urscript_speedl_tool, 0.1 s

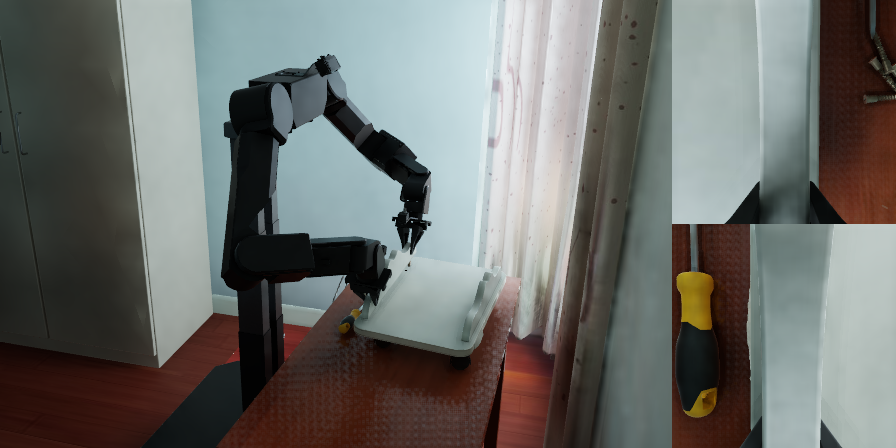R 90 756 1515, 14 93 33, 92 1 -40, 19. L 207 728 1779, -13 93 -34, -92 2 40, 18. Base. Camera 863, 0 34 94, 100 0 0

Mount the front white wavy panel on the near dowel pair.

speedl(in_tool([0.001, -0.005, 0.008, 0.01, -0.06, -0.03]), a=5) # right
rq_move(255) # right
speedl(in_tool([-0.013, 0.003, 0.015, 0.00, 0.02, -0.02]), a=5) # left
rq_move(255) # left
set_base([0.000, 0.000, 0.00])
